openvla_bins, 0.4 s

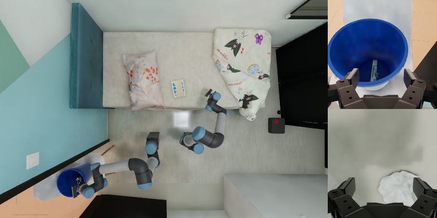R 535 -136 1691, 11 -5 99, 62 -78 -11, 85. L -775 675 1347, -70 9 71, -12 -99 1, 68. Camera 1774, 0 0 -100

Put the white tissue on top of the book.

160 134 128 122 120 116 255 128 128 128 128 128 128 203
